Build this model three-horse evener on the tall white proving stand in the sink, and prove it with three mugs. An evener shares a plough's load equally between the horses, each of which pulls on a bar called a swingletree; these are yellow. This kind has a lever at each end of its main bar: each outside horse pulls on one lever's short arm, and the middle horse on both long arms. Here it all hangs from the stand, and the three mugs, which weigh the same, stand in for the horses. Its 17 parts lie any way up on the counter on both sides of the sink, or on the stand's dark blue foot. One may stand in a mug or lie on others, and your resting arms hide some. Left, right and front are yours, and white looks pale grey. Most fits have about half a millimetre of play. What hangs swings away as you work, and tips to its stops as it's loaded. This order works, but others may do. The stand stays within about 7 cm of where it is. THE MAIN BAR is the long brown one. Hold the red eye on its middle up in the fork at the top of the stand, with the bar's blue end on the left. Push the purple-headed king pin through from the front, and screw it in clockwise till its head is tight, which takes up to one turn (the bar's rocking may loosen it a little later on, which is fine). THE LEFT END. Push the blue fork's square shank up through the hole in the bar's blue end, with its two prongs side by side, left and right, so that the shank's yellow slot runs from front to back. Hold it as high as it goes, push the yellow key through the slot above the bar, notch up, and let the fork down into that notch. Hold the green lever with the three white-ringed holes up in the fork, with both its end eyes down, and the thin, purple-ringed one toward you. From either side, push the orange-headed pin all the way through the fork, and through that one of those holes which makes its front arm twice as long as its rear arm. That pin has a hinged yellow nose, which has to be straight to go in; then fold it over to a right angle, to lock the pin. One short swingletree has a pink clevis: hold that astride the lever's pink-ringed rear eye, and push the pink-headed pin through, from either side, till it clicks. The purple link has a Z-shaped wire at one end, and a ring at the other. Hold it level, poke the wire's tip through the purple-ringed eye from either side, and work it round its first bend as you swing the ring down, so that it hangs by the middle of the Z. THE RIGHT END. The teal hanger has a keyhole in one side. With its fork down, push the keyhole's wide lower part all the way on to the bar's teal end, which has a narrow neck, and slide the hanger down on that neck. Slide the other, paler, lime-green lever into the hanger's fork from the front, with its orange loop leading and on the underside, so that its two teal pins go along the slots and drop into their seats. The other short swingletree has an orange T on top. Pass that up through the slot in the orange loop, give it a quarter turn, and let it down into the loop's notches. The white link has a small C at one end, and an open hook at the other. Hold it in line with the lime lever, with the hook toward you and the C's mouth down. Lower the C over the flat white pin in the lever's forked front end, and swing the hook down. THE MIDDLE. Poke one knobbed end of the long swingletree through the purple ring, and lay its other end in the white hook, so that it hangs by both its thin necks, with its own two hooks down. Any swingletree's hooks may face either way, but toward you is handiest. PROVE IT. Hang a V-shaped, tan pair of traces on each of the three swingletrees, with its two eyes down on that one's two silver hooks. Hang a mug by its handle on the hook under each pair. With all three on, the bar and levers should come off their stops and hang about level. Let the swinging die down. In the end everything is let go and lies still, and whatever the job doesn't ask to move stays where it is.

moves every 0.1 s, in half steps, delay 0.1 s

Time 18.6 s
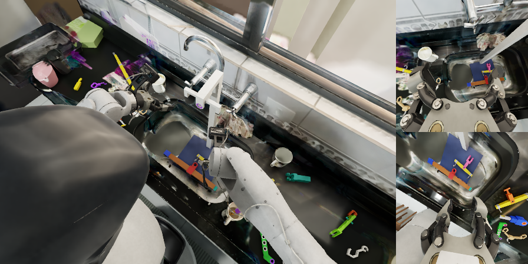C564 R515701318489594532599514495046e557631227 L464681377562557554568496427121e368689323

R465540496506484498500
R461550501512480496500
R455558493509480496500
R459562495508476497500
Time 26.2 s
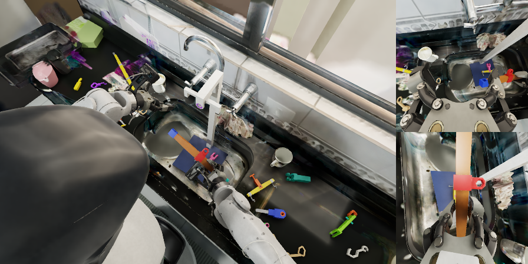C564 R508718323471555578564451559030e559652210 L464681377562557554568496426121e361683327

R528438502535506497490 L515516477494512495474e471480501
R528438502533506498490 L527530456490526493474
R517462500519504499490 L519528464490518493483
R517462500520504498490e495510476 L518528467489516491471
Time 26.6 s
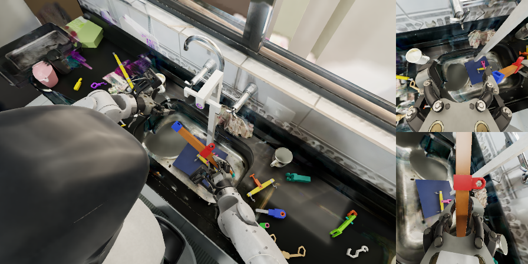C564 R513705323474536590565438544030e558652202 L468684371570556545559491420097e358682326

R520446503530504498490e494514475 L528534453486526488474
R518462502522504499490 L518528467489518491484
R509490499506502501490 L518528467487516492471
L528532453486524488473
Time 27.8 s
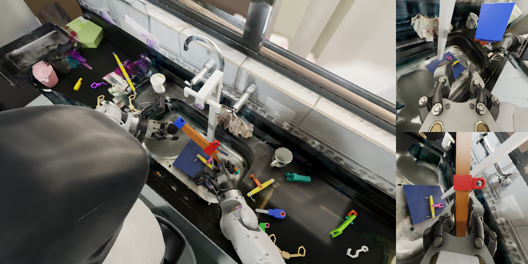C564 R516698323477523595565431532030e558653198 L479700343594534491508454411031e354690308

L544476476489514478500
L541472482492510481500
L533476488493510483500
L527480490493508487500
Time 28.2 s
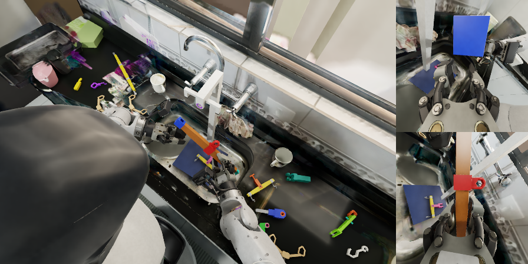C564 R516697323477522595565431532030e558653198 L487696337596519478491449414031e360694308

L523482494493504490500
L518484494496504491500
L515488497495504494500
L512490499495502494500
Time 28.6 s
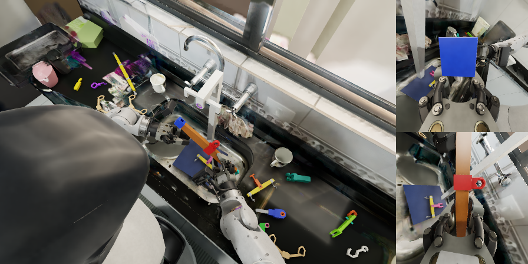C564 R516697323477522595565431532030e558653198 L491693335596512474483448416031e364695310

L510490497496502495500
L510492500496502495500
L512490499496502495500
L510490500495500496500
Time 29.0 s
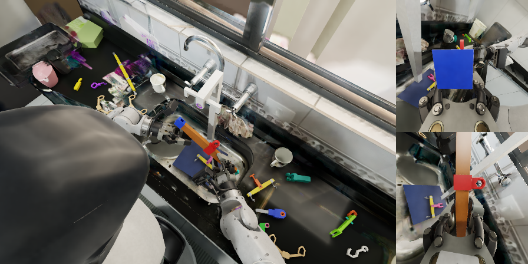C564 R516697323477522595565431532030e558653198 L493692334595509471480449417031e366696310

L504492499
L501496502
hold
hold
hold
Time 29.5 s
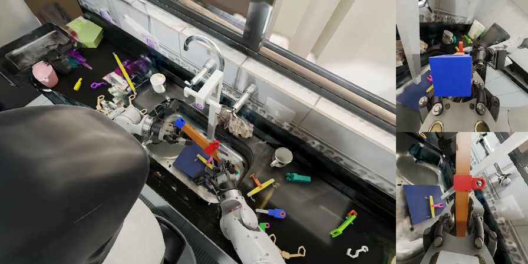C564 R516697323477522595565431532030e558653198 L494691334595508471479448417031e367696310

hold
hold
hold
hold
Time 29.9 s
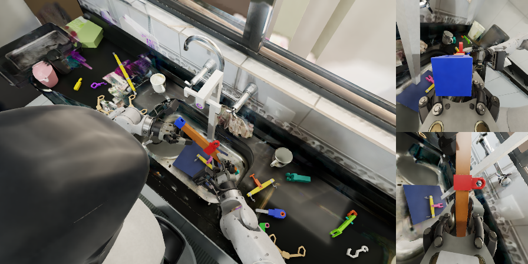C564 R516697323477522595565431532030e558653198 L494690334595507471479447418031e367696311

hold
L512502499
L522502496500502497500
L524500495
L519500496
L515500497500502500500
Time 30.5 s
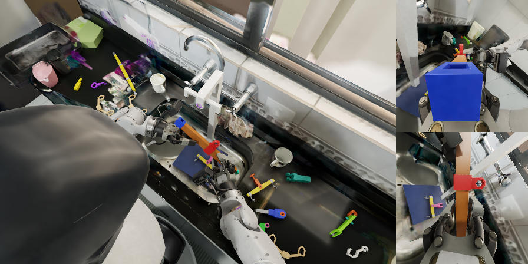C564 R516697323477522595565431532030e558653198 L498691334595506470478448418031e370697311

L513500498
L512500496
L514500495
L514500495
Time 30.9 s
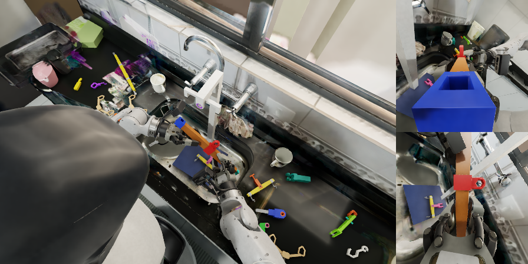C564 R516697323477522595565431532030e558653198 L500691333595507469477448418031e372698312

L510500497
L506500498502500499489
L502498499502500499489
L502498499499500498493
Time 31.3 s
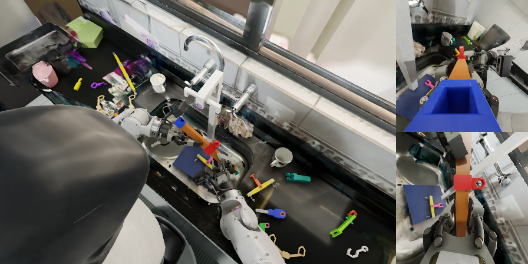C564 R516697323477522595565431532030e558653198 L502692333595507470477448418024e373698312

hold
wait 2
L499498498500500500490
L499498498500500500490
L499500498500500500491
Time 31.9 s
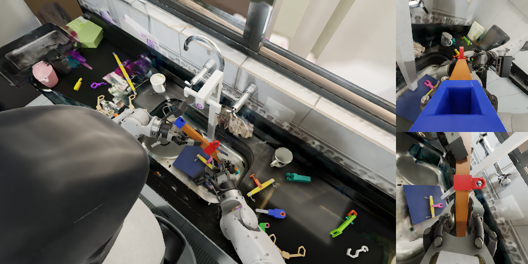C564 R516697323477522595565431532030e558653198 L502691333595506470477448418020e374698312

L500500500500502500491
L500500500500502500491
hold
hold
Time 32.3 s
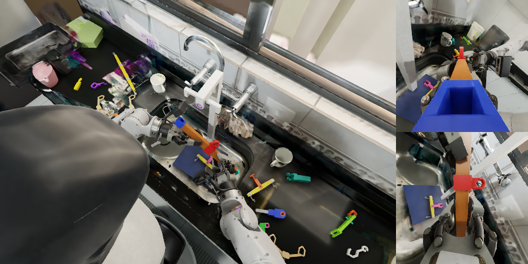C564 R516697323477522595565431532030e558653198 L502691333595506469477448418020e374698312

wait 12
R501500502500500500514
R501500502500500500509
R501500502500500500507
hold
hold
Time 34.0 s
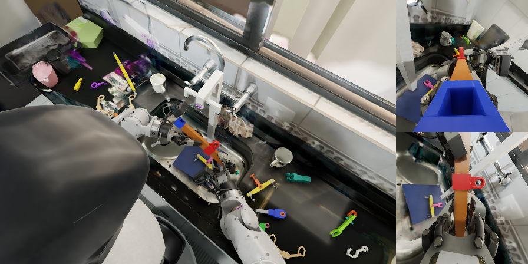C564 R516698323477523595565431532039e558653198 L502692332595506469476448418020e374698312

hold
R502496482
R505494469
R510496466
R510496470
R508498477
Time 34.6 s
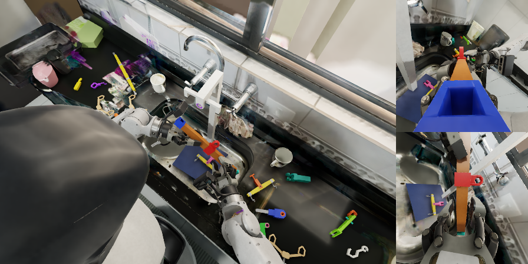C564 R517696318476522595565431532039e557652193 L502691333595506469477448418020e374698312

R508500480
R505498484
R505498484
R504498485
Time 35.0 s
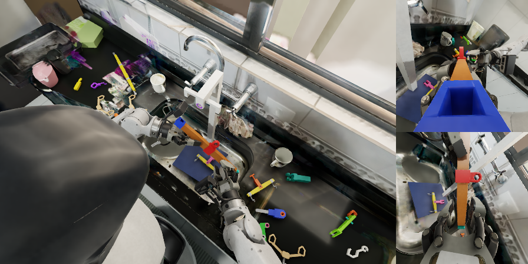C564 R518696314476522595565431532039e556651189 L502691333595506469477448418020e374698312

R504500485
R505500489
R503500493
R502502496
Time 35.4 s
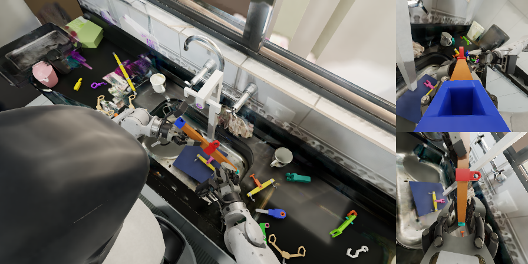C564 R518695312477522595565431532039e555650187 L502691333595506469477448418020e374698312

hold
hold
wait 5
R503502490487500492500
R509504481473500487500
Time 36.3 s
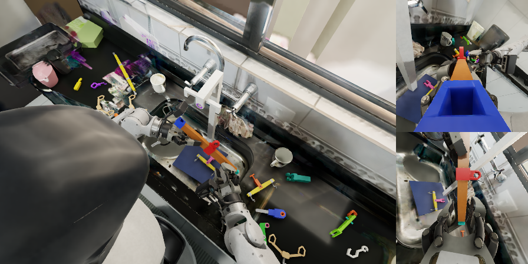C564 R518696311477525594564432534039e555650186 L502691333595506469477448418020e374698312

R512494482469498485500
R514492482469498485500
R514488482471498484500
R512490482471498484500
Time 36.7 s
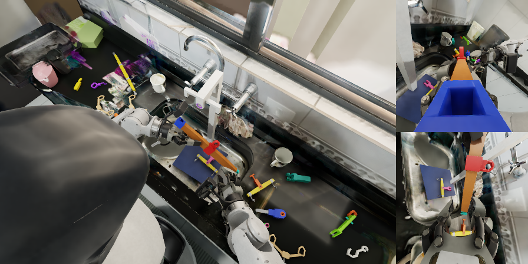C564 R520698307479550584557436552039e554646182 L502691333595506469477448418020e374698312

R510490483471498484500
R510492483472498486500
R508492484472498486500
R507494485469496485500
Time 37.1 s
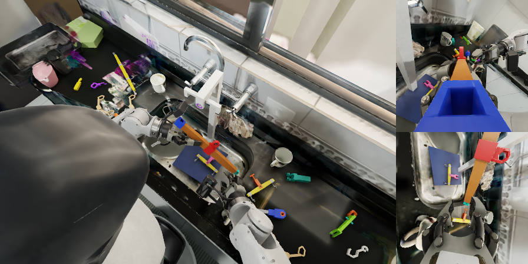C564 R523699303485570570550445566039e555643183 L502691333595506469477448418020e374698312

R505492486469496485500
R511492487471496484500
R509494486471496484500
R509496486470496482500
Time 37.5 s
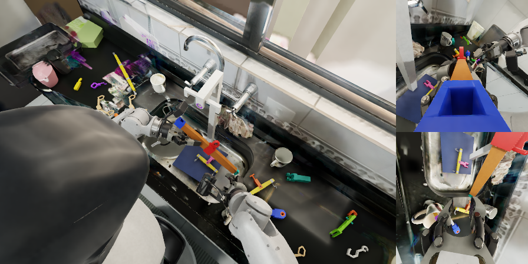C564 R524700299492586551544458579039e557639190 L502691333595506469477448418020e374698312

R507496485468496483500e511488556
R507496485469496485500e509488560
R505500486469496485500
R507500485469496485500
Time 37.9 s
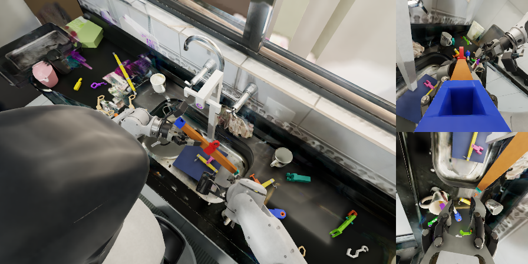C564 R526701295501596528539473588039e559636201 L502691333595506469477448418020e374698312

R507498483468496486500
R509498481467496485500
R508500484468496483500
R508500484468494483500e482438570
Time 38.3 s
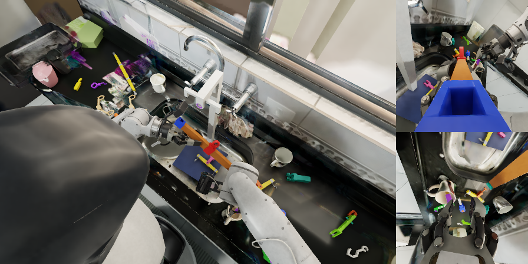C564 R528702290511599504536492593039e559630213 L502691333595506469477448418020e374698312

R510500483467494485500e474430570
R517496483467496482500
R510496493482498488500
R504500492483498490495
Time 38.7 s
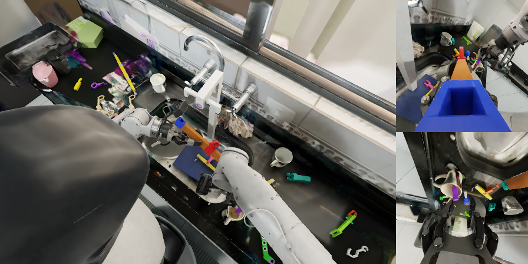C564 R530703287521596483534509594039e555620226 L502691333595506469477448418020e374698312

R505500486480498490495e468452548
R505500489480496490500e462444550
R509494496489498491500
R506496495490498493500
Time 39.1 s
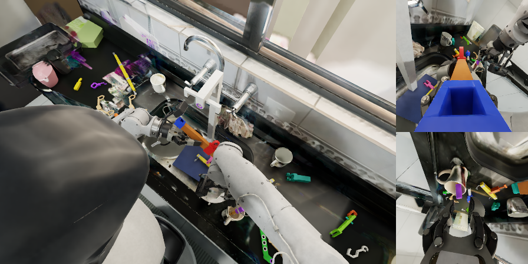C564 R531704284526592471534519592035e550613234 L502691333595506469477448418020e374698312

R506498491484498492500e465466537
R505500489481498491500e455458547
R510496493485498489500
R505498496491498494500
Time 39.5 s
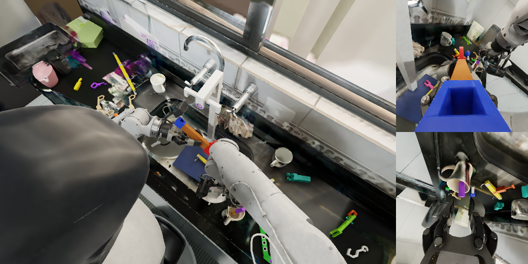C564 R532704282530587462535527590035e544608240 L502691333595506469477448418020e374698312

Re489490508
Re492492503
hold
hold
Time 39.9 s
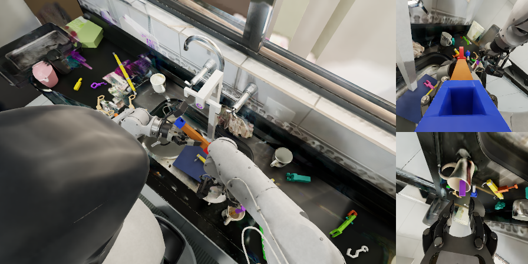C564 R532704282532586459535529589035e542607242 L502691333595506469477448418020e374698312

hold
R505516494502492496500
R512532486503486493500
R508536480500492497500e495496506
R505528484e485484511
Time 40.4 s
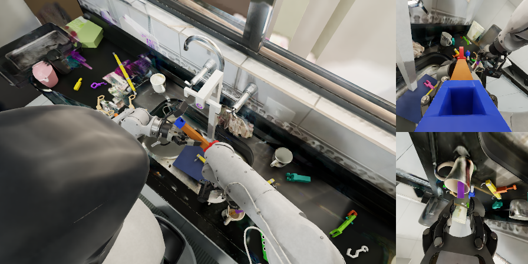C564 R534708281536585463530527591035e543608242 L502691333595506469477448418020e374698312

R511512492
R506508495
R500504497500500500482e484486509
R499504498500500500482e484486509
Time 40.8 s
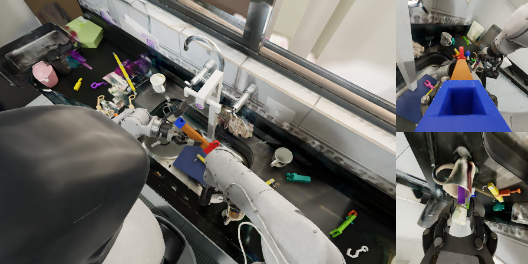C564 R535711279536585463530527591031e541606243 L502691333595506469477448418020e374698312

R503498500499498498489
hold
hold
hold
